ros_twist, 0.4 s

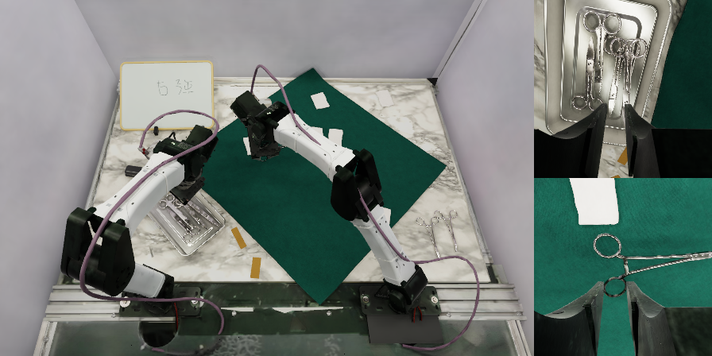R 404 44 76, 44 4 -90, 15 -99 3, 26. L 252 250 110, 27 38 -89, 80 -60 -1, 22. Camera -172 45 946, 49 -1 -87, -1 -100 1

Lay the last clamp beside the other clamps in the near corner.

right_twist: {linear: {x: 0.000, y: -0.007, z: 0.003}, angular: {x: 0.00, y: 0.00, z: -0.02}}
right_gripper: {position: 0.015}
left_twist: {linear: {x: 0.000, y: 0.000, z: 0.000}, angular: {x: 0.00, y: 0.00, z: 0.00}}
left_gripper: {position: 0.021}
